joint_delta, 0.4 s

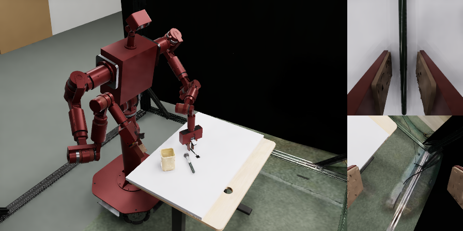R joints 158 -60 -87 -117 39 131 -26, 501 -409 358, 64 2 -77, 51 -75 41, 74. L joints 29 100 -12 -63 -46 87 -46, 438 89 13, 0 1 -100, -40 -92 -1, 20. Base. Camera 1251 -1191 1293, -49 66 -56, 80 59 0

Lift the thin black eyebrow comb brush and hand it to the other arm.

L495497511500491491498499 B500500500
